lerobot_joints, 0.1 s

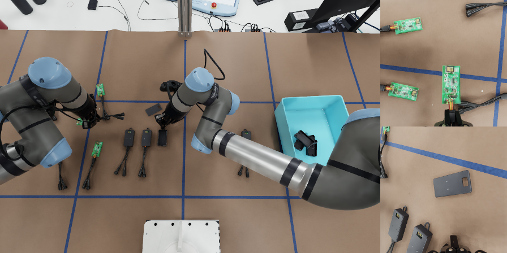R joints 33 -31 45 -35 130 59, 481 80 16, -18 47 -86, 31 -81 -50, 1. L joints -42 -111 -99 -95 -116 -153, 488 328 81, 4 6 -100, 100 8 4, 12. Camera 193 -21 796, 34 -1 -94, -1 -100 1
{"right_j1.pos": 33.0, "right_j2.pos": -30.8, "right_j3.pos": 44.5, "right_j4.pos": -35.3, "right_j5.pos": 129.6, "right_j6.pos": 59.0, "right_grip.pos": 1, "left_j1.pos": -42.5, "left_j2.pos": -111.3, "left_j3.pos": -98.8, "left_j4.pos": -95.4, "left_j5.pos": -115.6, "left_j6.pos": -152.9, "left_grip.pos": 14}

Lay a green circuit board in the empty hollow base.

{"right_j1.pos": 33.0, "right_j2.pos": -30.7, "right_j3.pos": 44.4, "right_j4.pos": -35.2, "right_j5.pos": 129.6, "right_j6.pos": 59.0, "right_grip.pos": 0, "left_j1.pos": -34.7, "left_j2.pos": -113.0, "left_j3.pos": -102.0, "left_j4.pos": -98.3, "left_j5.pos": -110.2, "left_j6.pos": -120.7, "left_grip.pos": 0}
